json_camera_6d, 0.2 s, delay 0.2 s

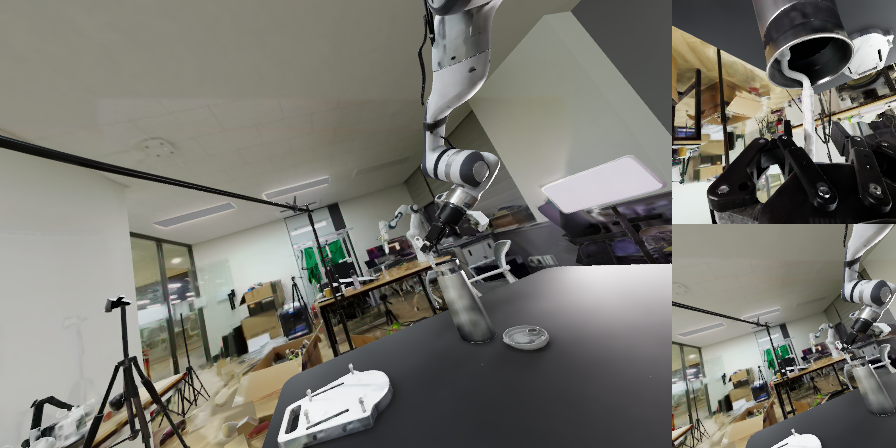R 311 90 658, -49 86 18, -59 -17 -79, 46. Camera 330, -32 -92 21
{"arm": {"position": [0.311, 0.090, 0.658], "rotation": [0.648, 0.489, -0.585, -0.586, -0.171, -0.792], "gripper": 0.046}}

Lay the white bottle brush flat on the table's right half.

{"arm": {"position": [0.311, 0.093, 0.662], "rotation": [0.649, 0.470, -0.598, -0.608, -0.153, -0.779], "gripper": 0.003}}
